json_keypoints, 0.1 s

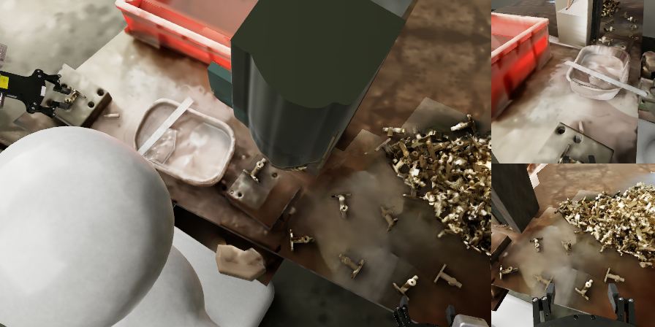R 246 -437 211, 74 30 -61, 36 -93 -2, 69. L 240 372 73, 41 -72 -55, -87 -50 0, 25. Camera 84 -183 1167, 21 14 -97, 54 -84 0
{"right": {"points": [157.3, -472.9, 283.7, 229.4, -395.7, 211.4, 261.7, -479.0, 209.9]}, "left": {"points": [190.1, 459.3, 138.7, 220.5, 361.2, 72.6, 259.3, 383.4, 72.7]}}

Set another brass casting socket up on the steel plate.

{"left": {"points": [192.0, 454.8, 132.8, 223.1, 357.0, 67.1, 260.4, 378.3, 67.1]}}
